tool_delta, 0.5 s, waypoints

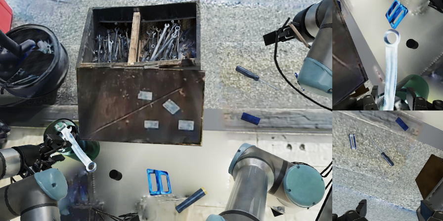R 237 648 456, -15 88 46, -96 -1 -28, 88. L -428 806 194, 34 87 35, -57 49 -66, 51. Camera 1064, -12 93 36, 99 13 0

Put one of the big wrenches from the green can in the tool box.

L500500542500500500487
